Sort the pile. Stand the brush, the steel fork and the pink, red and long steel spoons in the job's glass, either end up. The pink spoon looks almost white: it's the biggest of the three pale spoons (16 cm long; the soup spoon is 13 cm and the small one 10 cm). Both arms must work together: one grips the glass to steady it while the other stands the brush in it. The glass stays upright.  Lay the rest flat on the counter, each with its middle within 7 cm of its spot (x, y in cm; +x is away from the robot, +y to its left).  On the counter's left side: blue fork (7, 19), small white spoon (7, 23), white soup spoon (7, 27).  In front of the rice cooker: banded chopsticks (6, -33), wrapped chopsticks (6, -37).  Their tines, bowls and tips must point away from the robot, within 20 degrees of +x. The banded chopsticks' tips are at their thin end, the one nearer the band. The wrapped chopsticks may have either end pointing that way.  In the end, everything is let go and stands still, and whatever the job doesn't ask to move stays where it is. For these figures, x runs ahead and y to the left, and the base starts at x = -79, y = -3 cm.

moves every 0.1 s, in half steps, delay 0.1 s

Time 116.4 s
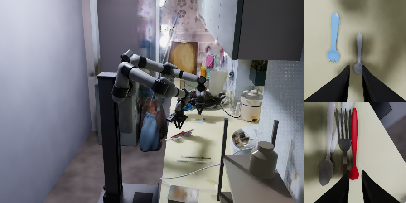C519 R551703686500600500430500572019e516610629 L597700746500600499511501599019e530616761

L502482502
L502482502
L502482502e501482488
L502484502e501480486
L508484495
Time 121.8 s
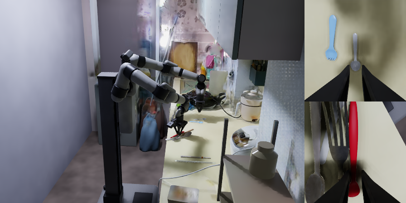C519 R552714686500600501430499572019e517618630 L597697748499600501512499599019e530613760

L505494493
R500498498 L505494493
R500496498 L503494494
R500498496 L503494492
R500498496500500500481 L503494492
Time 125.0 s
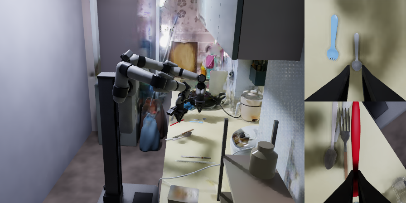C519 R551691687500600502431499572006e514602629 L597697748499600501512499599019e530613760

L505494493
L503494494
L503494494
L506492495
L506494495
L503494494
L503494494
L505492493
L505494493
L503494494
R501478526511500489494 L503494494
R501460550522502478494 L505492493
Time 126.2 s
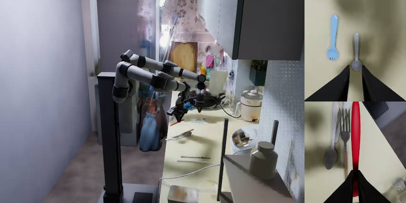C519 R551691688502600504430499572006e512601628 L597697748499600501512499599019e530613760

R502450562527504471494 L505492493
R508448558527504471494 L503494494
R510448559527504471494 L503494494
R510448563527504469494 L505494493
R506452564527504469494 L506494495
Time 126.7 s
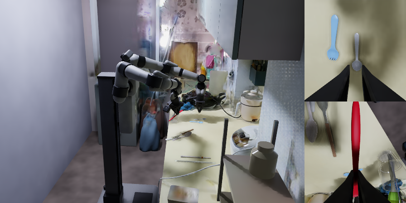C519 R550680704526593526431499573006e507599621 L597697747499600501512499599019e530613760

R506452566527504471494 L503494494
R504456564527504473494 L503494494
R503460566527504473494 L505492493
R501460566527504471494 L505492493
R498462564527504473494 L503494494
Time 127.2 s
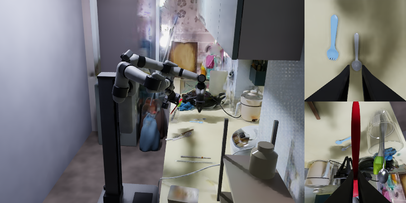C519 R552668720551573545434501575006e506602618 L597697748499600501512499599019e530613760

R497464567526502473494 L503494494
R497464569526502473494 L505492493
R493462571527500473494e525520526 L505494493
R493462569527500473494e527520529 L503494494
R496472561525500471494 L503494494
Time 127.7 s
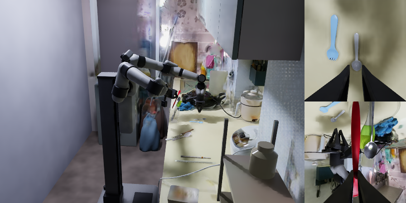C519 R551659735567547557435500576006e510610621 L597697748499600501512499599019e530613760

R501480552525502471494 L505492493
R497532528517502486494 L505494493
R498558516510500495494 L503494494
R501560506e512528519 L503494494
R499550506e510516519 L505492493
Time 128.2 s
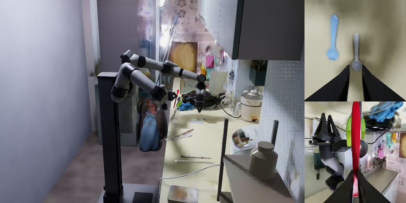C519 R551667741573531560436500577006e514620626 L597697748499600501512499599019e530613760

R499538508 L505494493
R501534506 L503494494
R498530504 L503494494
R499524506e508498517 L505492493
R499512506e510486519 L505492493
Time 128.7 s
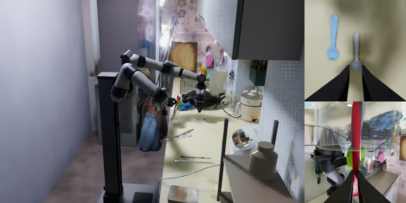C519 R551676741574530560437500577006e515623629 L597697748499600501512499599019e530613760

R499506506 L503494494
R503502506 L503494494
R504508504 L505494493
R500510504e508490515 L505494493
R499510506e508486519 L503494494
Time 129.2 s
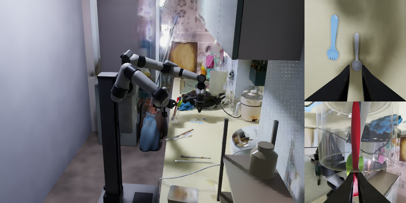C519 R552678742574530561436500577006e516623631 L597697748499600501512499599019e530613760

R499502506 L503494494
R503498506 L505492493
R502502504 L505492493
L503494494
Re505490510 L503494494
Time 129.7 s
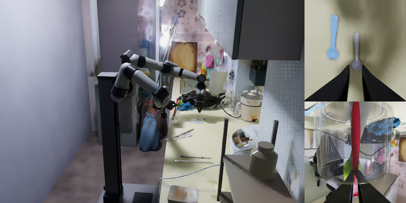C519 R551681742573530561436500577006e517622633 L597697748499600501512499599019e530613760

Re503488510 L505492493
R500496504 L506492495
R504494502 L504494496
R504496502 L503494494
R504496502 L505492493
R502496502 L505494493
R502496502 L505494493
R502496502 L504494496
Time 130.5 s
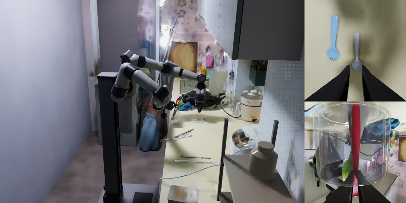C519 R551681742573530561436500577006e517622634 L597697748499600501512499599019e530613760

R502496502 L503494494
R502496502 L503494494
R502496502 L505494491
R502496502 L505494491
R502496502 L503494494
L503494494
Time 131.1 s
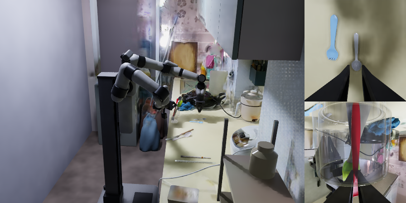C519 R551681742573530561436499577006e518621634 L597697748499600501512499599019e530613760

L503494494
L505492493
L505492493
L503494494
L505494491
L503494492
L503494494
L505492493
L505492493
L503494494
R500498500500500500514 L503494494
R500498500500500500514 L506492495
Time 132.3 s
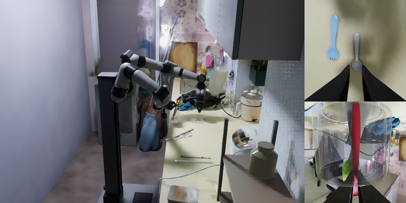C519 R551681742573530561436499577007e518621634 L597697747499600501512499599019e530613760

R500498500500500500512 L506494495
L503494494
R480484482 L503494492
R460470466 L505492493
R449464453e479440472 L506494495
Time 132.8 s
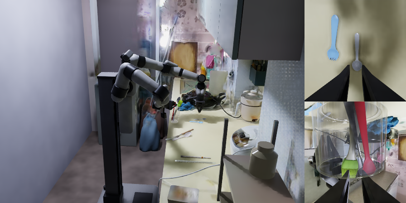C519 R547678740572530562435498576019e516618633 L597697747499600500512500599019e530613760

R477478466e487454489 L504494496
R490488459489502509500 L503494494
R492494440482500520500 L505492493
R502500436476498524500 L505494493
R520512442474500527500 L503494494
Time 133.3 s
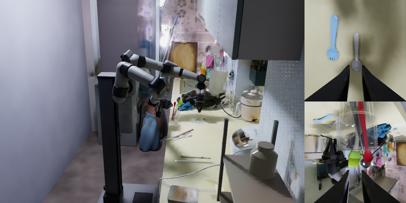C519 R542677728567546558435499576019e510605627 L597697748499600501512499599019e530613760

R525514449476498526500 L503494494
R519516450476498526500 L506492495
R521518448476498526500 L506492495
R525516449476498526500 L504494496
R525516449476498526500 L503494494
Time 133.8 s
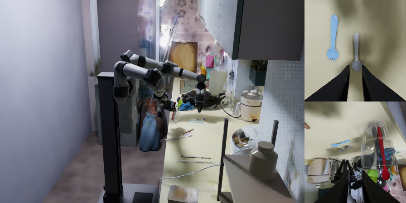C519 R547683715552572546434499575019e505594624 L597697748499600501512499599019e530613760

R523516449474498527500 L505492493
R521516450474498527500 L505494493
R518516456476496526500 L503494494
R516518456476496526500 L503494494
R516518456477496528500 L505492493
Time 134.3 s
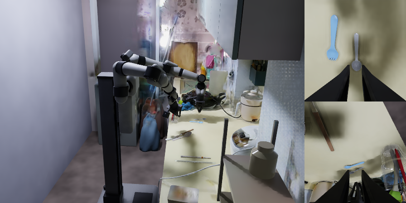C519 R553688703534589530434500575019e506590628 L597697748499600501512499599019e530613760

R516516458477496528500 L505494493
R518516458476498526500 L505492493
R514520458477498528500 L503494494
R512520463479496528500 L504494496
R502514480486496519500 L506492495
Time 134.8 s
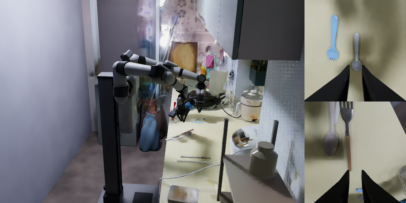C519 R559693689509599507433500574019e512592637 L597697748499600501512499599019e530613760

R497522494493496509500 L505492493
R496528496497498506500 L503494494
R497530492497500506500 L503494494
R493524493497498506500 L505492493
R493520495497498506500 L505494493
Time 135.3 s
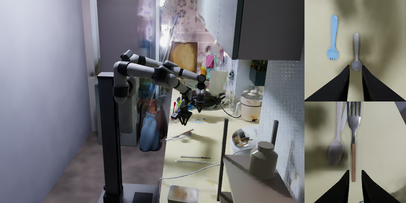C519 R561698688505600503432501574019e516597641 L597697748499600501512499599019e530613760

R493518495497498506500 L503494494
R495514494 L503494494
R493512495 L505492493
R493514495498500504500 L505494493
R495516492497500506500 L506492495
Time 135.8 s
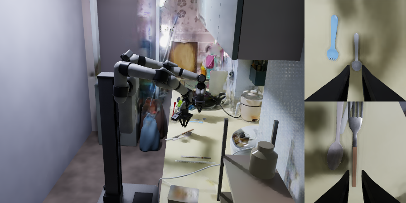C519 R561701688503600502432500574019e517599642 L597697748499600501512499599019e530613760

R493512495496498504500 L503494494
R492506497 L503494494
R492504497 L503492494
R492504497 L505492493
R491504495 L505494493
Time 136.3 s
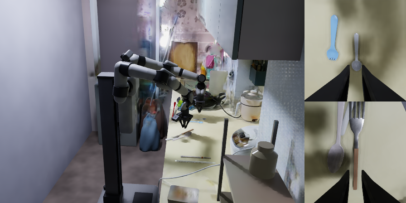C519 R561702687502600501432500573019e518600643 L597697748499600501512499599019e530613760

R492504497 L505494491
R493502495 L503494494
R493502495 L503494494
R494504497 L503494494
R494502497 L505492493
R494502497 L505494493
R494502497 L503494494
R494502497 L503494494
R494502497 L505492493
R494502497 L505494493
R496502496 L503494494
R496500496 L503494494
R498500498 L506492495
L506492495
L503494494
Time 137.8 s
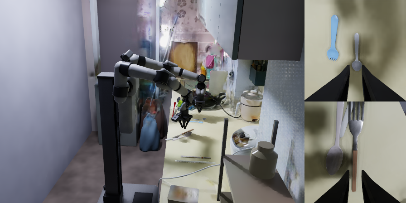C519 R560703687501600501432500573019e518600643 L597697748499600501512499599019e530613760

L503494494
L506492495
L506494495
L506494495
L503494494
L503492494
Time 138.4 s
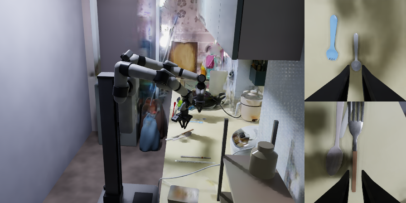C519 R560703687501600501432500573019e518600643 L597697748499600501512499599019e530613760

L503492494
L505492493
L505494493
R500502500 L505494493
R500506500500502500500 L503494494
R500510500 L503492492
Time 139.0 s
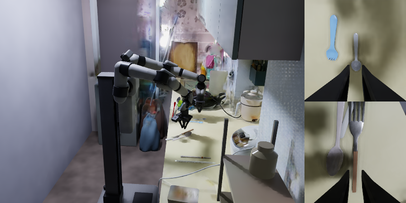C519 R560704686501600501432500573019e518601643 L597697748499600501512499599019e530613760

R500510502 L503494494
R500510504 L506494495
R502510504502502500500 L506494495
R504512504 L503494494
R504512504 L503494494
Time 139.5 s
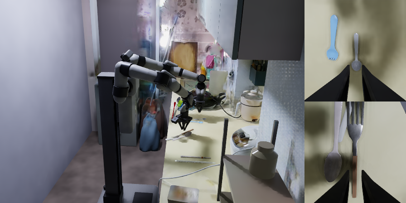C519 R560707686499600501433499574019e519603643 L597697748499600501512499599019e530613760

R505510506 L505494493
R505506506500502498500 L505494493
R504506504 L503494494
R502508504 L503492494
R502510504 L503494494
